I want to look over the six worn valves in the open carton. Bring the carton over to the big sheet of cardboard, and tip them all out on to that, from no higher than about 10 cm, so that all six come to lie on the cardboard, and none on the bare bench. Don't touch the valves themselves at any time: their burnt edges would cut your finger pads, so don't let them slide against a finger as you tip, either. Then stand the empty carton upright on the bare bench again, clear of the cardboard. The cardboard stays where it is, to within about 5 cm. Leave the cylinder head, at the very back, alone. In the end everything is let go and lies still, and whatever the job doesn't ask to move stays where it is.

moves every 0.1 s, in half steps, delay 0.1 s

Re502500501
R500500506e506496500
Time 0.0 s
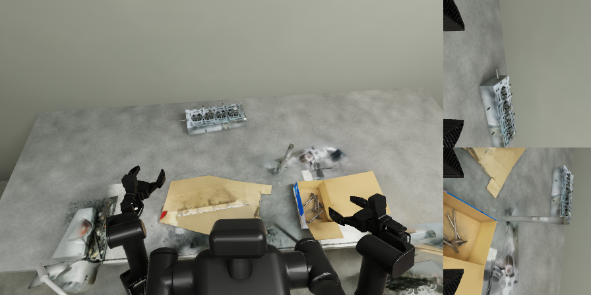C557 R612751346463559572590505543106e606758246 L415748391517527595598500482105e423773269

R501500511500498497500e513492500
R505502515e519486503
R503504521498496496500e524482502
R502504525498496496500e529476503
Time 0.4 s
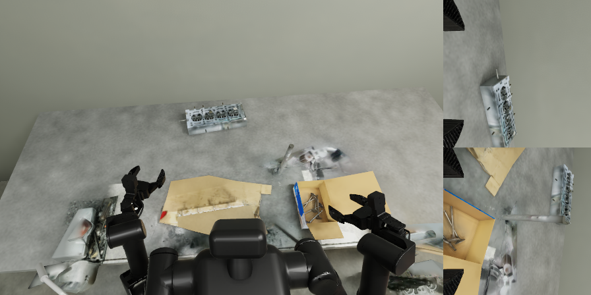C557 R612751348463559572590504543106e609756246 L415748391517527595598500482105e423773269

R501504530498494496500e533472504
R501504533497494497500e536470507
R497506537497496497500e539466510
R495506540497496497500e541462511
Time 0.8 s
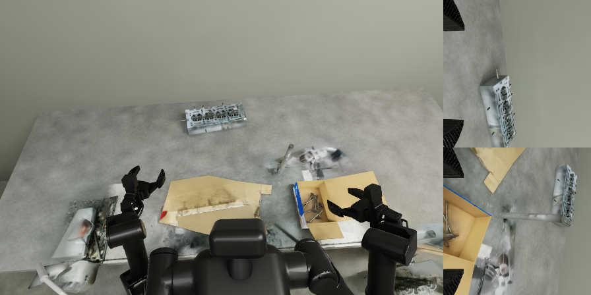C557 R612751355462560570589502546106e615750248 L415748391517527595598500482105e423773269

R492506540497496497500e541458514
R489508543497496497500e541454517
R485508542494498498500e543450521
R482510543493498499500e543448526
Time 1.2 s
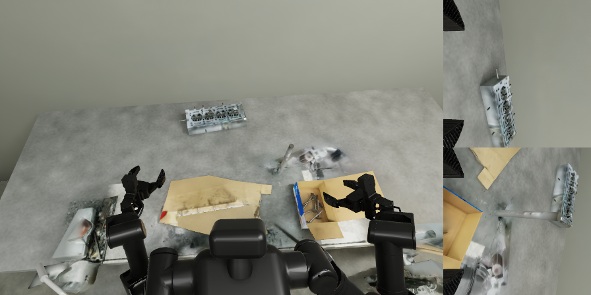C557 R610752364461562568588501548106e624742251 L415748391517527595598500482105e423773269

R481510544493500499500e541446529
R479514543492502501500e538446532
R476514540492502501500e534444537
R475516539489504501500e532444540
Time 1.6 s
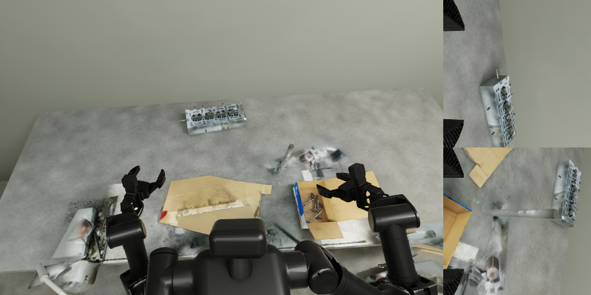C557 R605753374462565566588504547106e632731257 L415748391517527595598500482105e423773269

R475520536486506501500e528444545
R476522535486508501500e524444546
R475524529484510500500e519446548
R478526523483512499500e516448553
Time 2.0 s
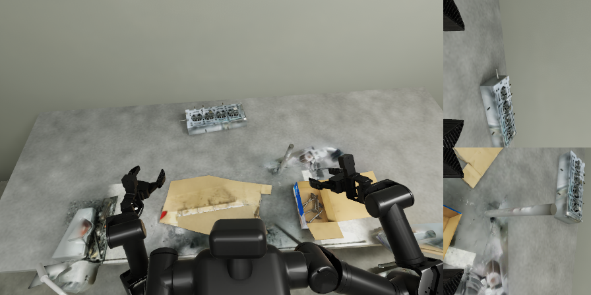C557 R600756381464570562590509542106e637720267 L415748391517527595598500482105e423773269

R479528522481514497500e511452554
R481530516479514497500e508454559
R482532511477514496500e505456559
R487532510477514493500e500460558
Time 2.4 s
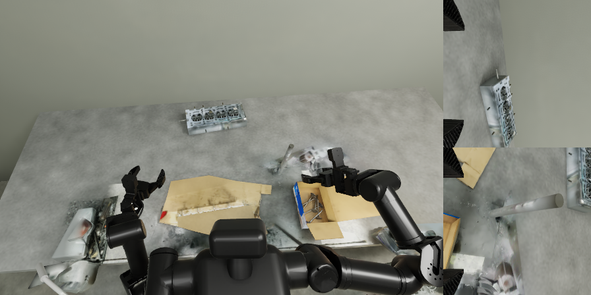C557 R595761385471578555594513530106e639710278 L415748391517527595598500482105e423773269

R486532504477514493500e498464558
R489530501478514492500e495468556
R491532495477512491500e490470555
R491528492477512491500e489474553
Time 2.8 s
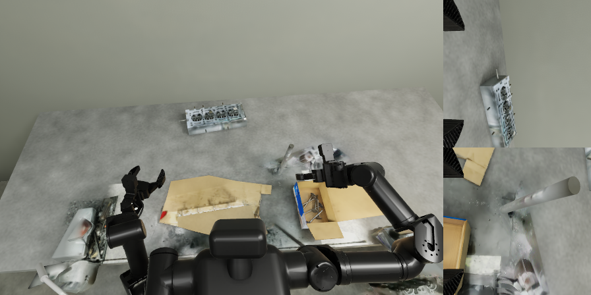C557 R592767385481588544598512518106e639703289 L415748391517527595598500482105e423773269

R494524492478512489500e487478552
R496522489478510489500e485480548
R495518488479508490500e486484544
R498518487482508490500e486488538
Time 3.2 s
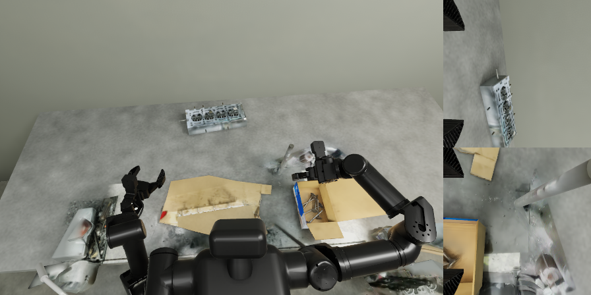C557 R591771383491595530599507508106e636698299 L415748391517527595598500482105e423773269

R496516489485506490500e487490534
R498512487487504491500e488492529
R498510490487504494500e491494523
R500508494491504495500e493496518
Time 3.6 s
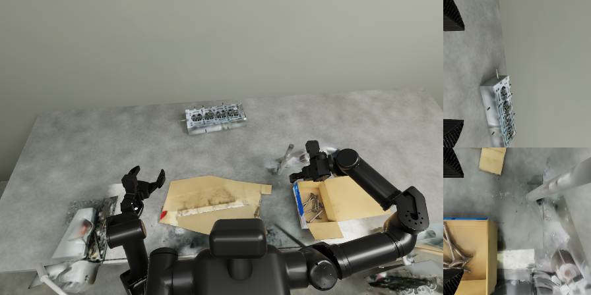C557 R590774380498598520600502504106e634696305 L415748391517527595598500482105e423773269

R500504497e495498509
Re499498502
hold
hold
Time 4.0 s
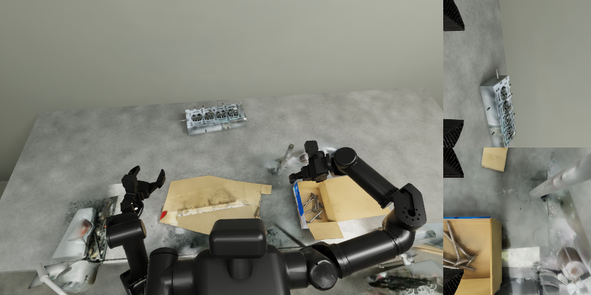C557 R590775380500598518600500502106e633696307 L415748391517527595598500482105e423773269

hold
hold
R500500500e499498502
R507498501e501498498
R517496499500502497500e502496494
